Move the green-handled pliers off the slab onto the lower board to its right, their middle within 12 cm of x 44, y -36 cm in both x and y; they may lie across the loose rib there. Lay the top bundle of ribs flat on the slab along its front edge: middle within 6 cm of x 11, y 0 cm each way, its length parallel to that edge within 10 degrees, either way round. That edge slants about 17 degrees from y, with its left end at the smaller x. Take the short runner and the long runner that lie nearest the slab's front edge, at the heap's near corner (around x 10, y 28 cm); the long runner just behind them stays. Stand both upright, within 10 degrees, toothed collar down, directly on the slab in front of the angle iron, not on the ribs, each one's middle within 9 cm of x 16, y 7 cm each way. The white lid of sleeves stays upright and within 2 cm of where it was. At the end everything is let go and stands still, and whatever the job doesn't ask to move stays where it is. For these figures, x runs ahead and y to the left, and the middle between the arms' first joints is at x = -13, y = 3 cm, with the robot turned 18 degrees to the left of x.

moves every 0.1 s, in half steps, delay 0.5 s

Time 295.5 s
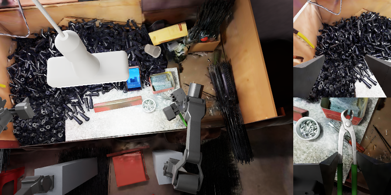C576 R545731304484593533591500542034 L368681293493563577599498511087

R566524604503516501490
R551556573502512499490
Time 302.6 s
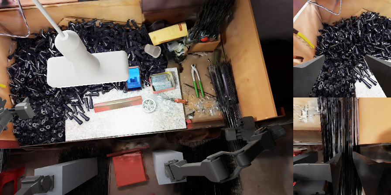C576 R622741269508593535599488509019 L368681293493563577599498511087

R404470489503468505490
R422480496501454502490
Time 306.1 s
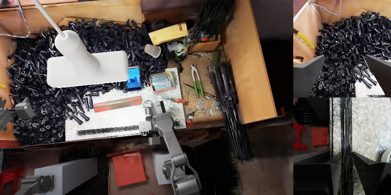C576 R500749272460592502491494599019 L368681293493563577599498511087

R500464500 L560580482448476461500
R509430500 L566586481443474461500
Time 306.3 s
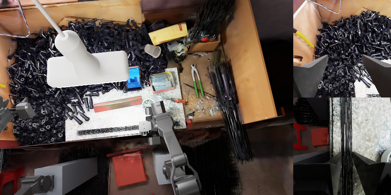C576 R500749273460591503491493599038 L370683293493567574599496513050

R521410497500502500500 L568588480441472462500
R556410506503508496500 L568592480442470464500
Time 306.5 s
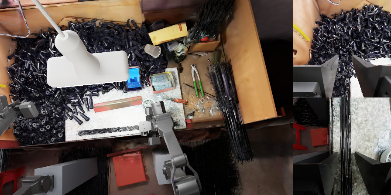C576 R500749273459591502491494599034 L374688291495576565598489519030

R589426504499512494500 L571598481441470466500
R599442507499514494500 L568602480443470474500
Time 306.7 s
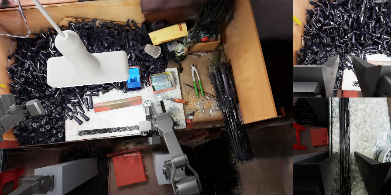C576 R500745273460591502491494599034 L379697289500586550593482531027

R596454505498512492500 L565604482445472482500
R569470504499510494500 L553590485453476490500
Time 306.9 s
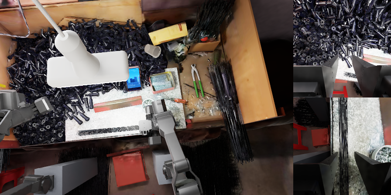C576 R502737273460591503492493599034 L386706287508594532587478543027

R546482502500506496500 L543576488462480494500
R521492501 L530550492474488497500
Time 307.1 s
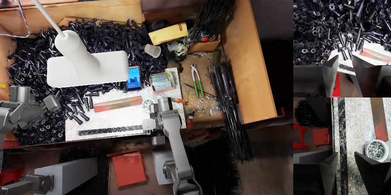C576 R510729274461592505496493600034 L393716284517598514579478557027

R506496499 L519534493484492499500
L510514497493496499500
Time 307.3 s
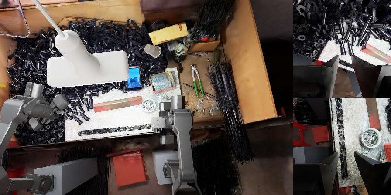C576 R520724275463593506500494600034 L400727282522597497572486568027

L503504501
hold
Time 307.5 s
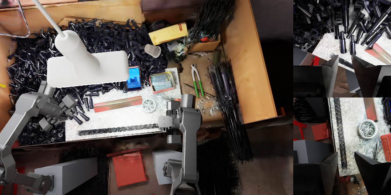C576 R525722275465593507503494600034 L404734280525596485567495574027

hold
hold
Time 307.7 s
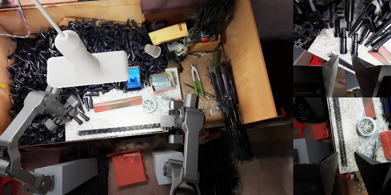C576 R526722275465594507503494600034 L406738279526594479564499576027

hold
L500514500
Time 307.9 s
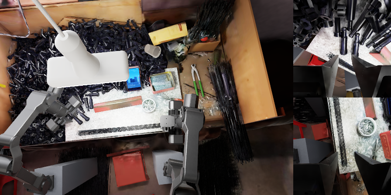C576 R526722275465594507503494600034 L407739279526594479563500577027

L497528499498502501500
L496540497494502501500
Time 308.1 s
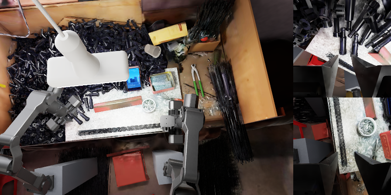C576 R526722275465594507503494600034 L407739279526594479563500577027

L497544499
L498538501
L500532500
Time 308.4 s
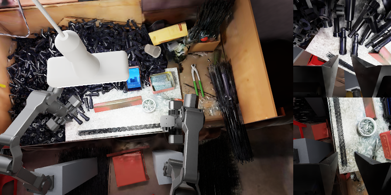C576 R526722275465594507503494600034 L407739279526594478563500577027

L500524500
L500522500
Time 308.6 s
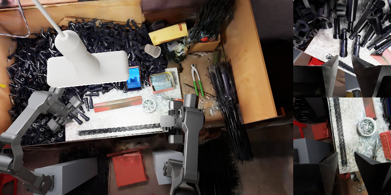C576 R526722275465594507503494600034 L406743279526594477564501577027

L501512502
L500506500
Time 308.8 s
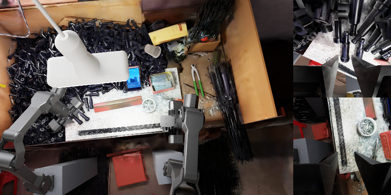C576 R526722275465594507503494600034 L406748279526594476564502577027

hold
hold
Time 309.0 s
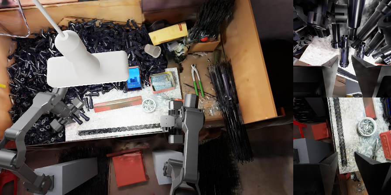C576 R526722275465594507503494600034 L406750279526594476564502577027

L501500497500502500495
L501500497500502500495
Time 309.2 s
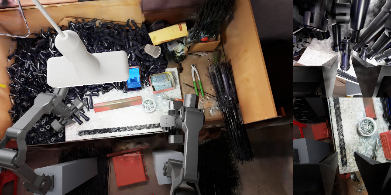C576 R526722275465594507503494600034 L406752279526594476564502577028

L500500500500500500492
L501500502500500500492
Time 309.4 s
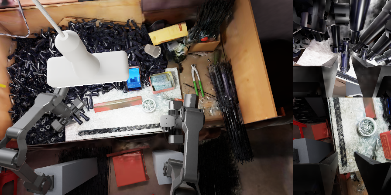C576 R526722275465594507503494600034 L406752279526594476564502577027

L500500500498500501495
L500500500500500500493
L500500500500500500495
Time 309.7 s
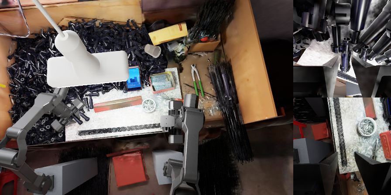C576 R526722275465594507503494600034 L406752279526594476564502576021

L500500500500500500495
L502480499500500500506
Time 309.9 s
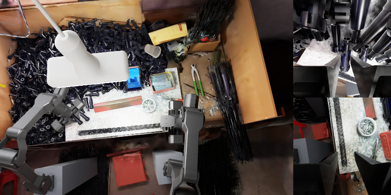C576 R526722275465594507503494600034 L406752279526594476564502576019

L505462496
L514442493509508500500
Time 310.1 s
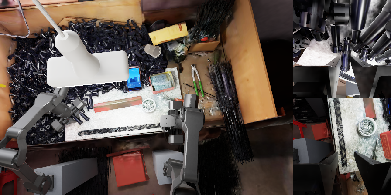C576 R526722275465594507503494600034 L406752279526594476564502576018

L523432493515516499500
L539444499533534499495
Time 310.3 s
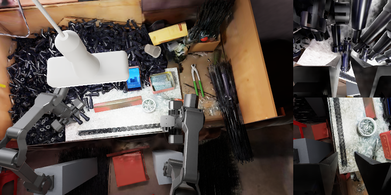C576 R526722275465594507503494600034 L406752279526594476564502576017

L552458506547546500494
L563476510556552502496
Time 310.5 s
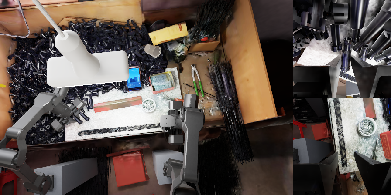C576 R526722275465594507503494600034 L407748279526594476565502576017

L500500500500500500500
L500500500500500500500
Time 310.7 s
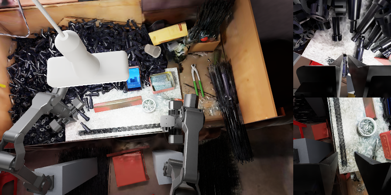C576 R526722275465594507503494600034 L409742278525595479568498573014

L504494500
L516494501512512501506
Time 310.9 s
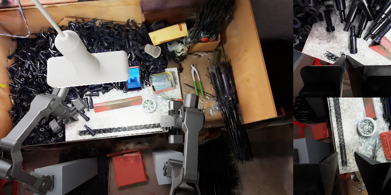C576 R526722275465594507503494600034 L414738279523597490579488560000

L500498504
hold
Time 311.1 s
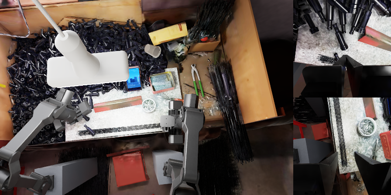C576 R526722275465594507503494600034 L418737281523597499584481550000

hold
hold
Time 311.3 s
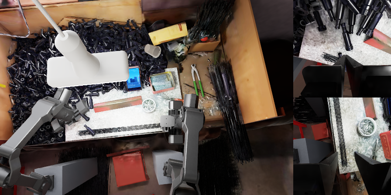C576 R526722275465594507503494600034 L418737280522598499585481550000

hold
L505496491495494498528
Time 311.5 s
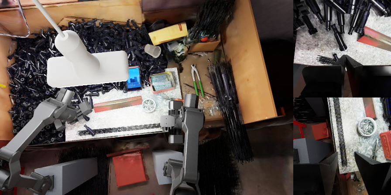C576 R526722275465594507503494600034 L417737280522598498584483551000

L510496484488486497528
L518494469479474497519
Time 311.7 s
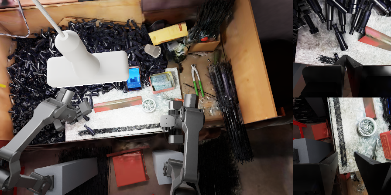C576 R526722275465594507503494600034 L417737280522598498584482551000

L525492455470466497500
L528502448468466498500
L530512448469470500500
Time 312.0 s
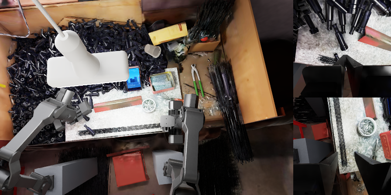C576 R526722275465594507503494600034 L417736280522598498584483552010

L524514462479480502500
L514512473487488502500
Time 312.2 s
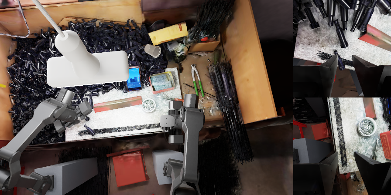C576 R526722275465594507503494600034 L419736277523597493579485559029

L508506489496496500500
L503504496
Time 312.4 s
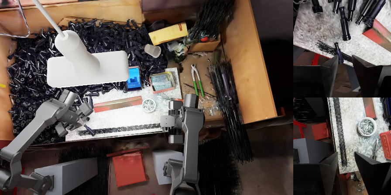C576 R526722275465594507503494600034 L422735271525596485570493571029

hold
hold
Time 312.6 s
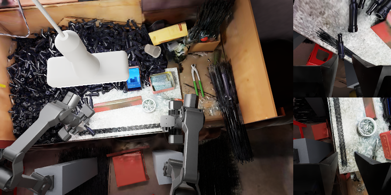C576 R526722275465594507503494600034 L425736266526594479564499577029

hold
hold
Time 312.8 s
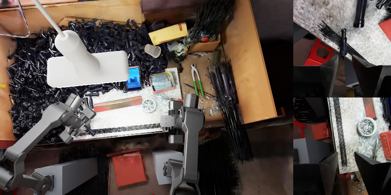C576 R526722275465594507503494600034 L425737265526594477563501577029

L501514497
L500526496498500501500
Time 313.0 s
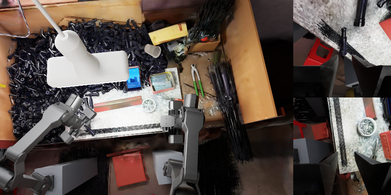C576 R526722275465594507503494600034 L425737265526594477563501578029

L502540495
L503544496498502501500
L501540497
L502532499
L501526502
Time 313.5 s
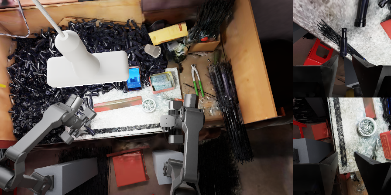C576 R526722275465594507503494600034 L425740264526594477563502577029

L501522502
L500514500
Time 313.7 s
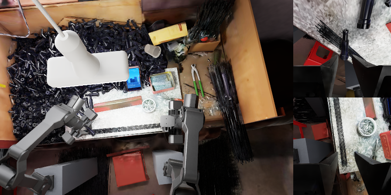C576 R526722275465594507503494600034 L426744264525594476564502577029

L500504500
hold
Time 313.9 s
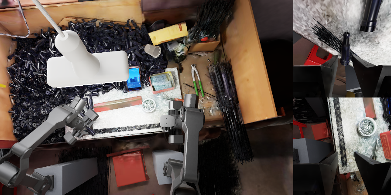C576 R526722275465594507503494600034 L426747264525594476564503577029

hold
L499502498500500500495
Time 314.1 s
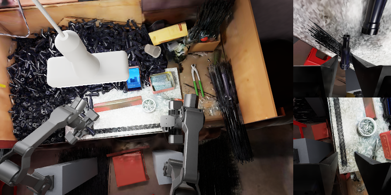C576 R526722275465594507503494600034 L426750264525594476564503577029

L499502498500500500495
L499502498500500500492
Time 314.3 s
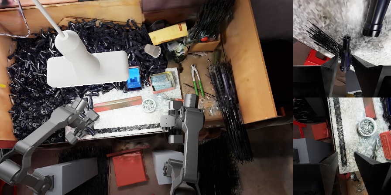C576 R526722275465594507503494600034 L426750264525594476563503577029

L500502500500500500492
L500502500500500500492
L500500500500500500492
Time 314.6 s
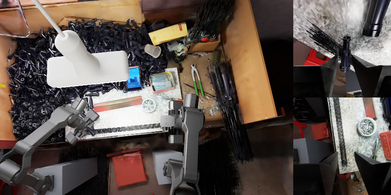C576 R526722275465594507503494600034 L426750264525594476563503577025

L500500500500500500493
L500500500500500500493
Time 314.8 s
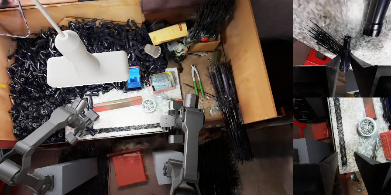C576 R526722275465594507503494600034 L426750264526594476563502577020

L500500500500500500506
hold
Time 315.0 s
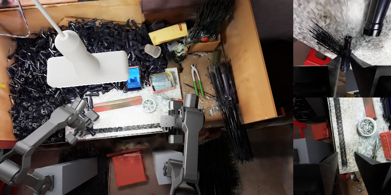C576 R526722275465594507503494600034 L426750264526594476563502577018

L501482497
L505462496
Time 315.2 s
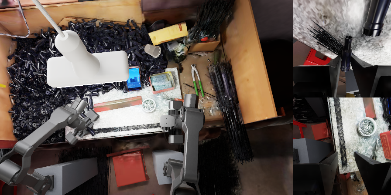C576 R526722275465594507503494600034 L426750264526594476563502577017

L515440499508508498500
L522428500516516497500
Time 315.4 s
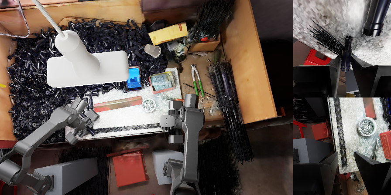C576 R526722275465594507503494600034 L426750264526594476563502577017

L535442512534532492500
L546458522548546490500
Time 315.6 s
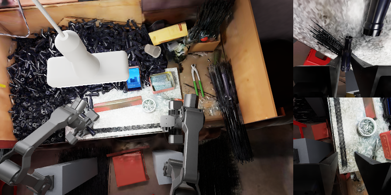C576 R526722275465594507503494600034 L426750264526594476564502577017

L552474526556552493500
L553482527560550495500
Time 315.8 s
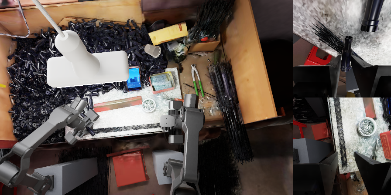C576 R526722275465594507503494600034 L427744263525594476565502576017

L552490528562548494500
L552492530564546494500
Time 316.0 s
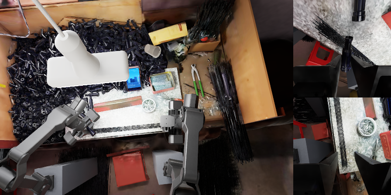C576 R526722275465594507503494600034 L430738264525595483572493570017

L554492529564546495500
L556492528565544497500
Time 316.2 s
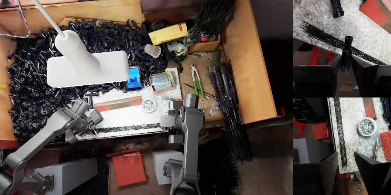C576 R526722275465594507503494600034 L435736268527596497583478552017

L556494528566542499500
L559494529568540498500
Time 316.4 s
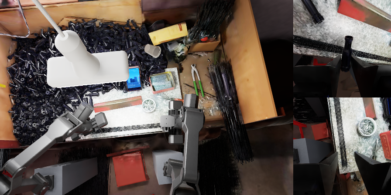C576 R526722275465594507503494600034 L440735271529595512590468531017

L562492532570536497500
L564494531571532499500
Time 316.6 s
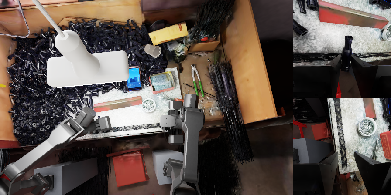C576 R526722275465594507503494600034 L446735275535590527592462508017

L565496533573526500500
L565498533573522500500
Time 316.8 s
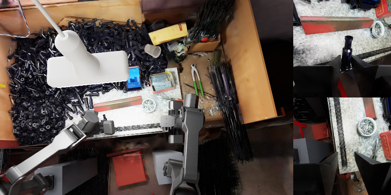C576 R526722275465594507503494600034 L452735278541582541591462485017

L555508527562516499500
L544518521548512499500
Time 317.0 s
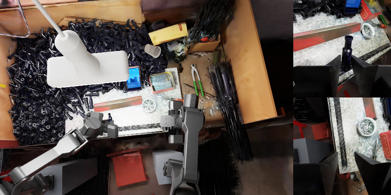C576 R526722275465594507503494600034 L458734282548570553587467464017

L528534513529506499500
L518542509515502499500
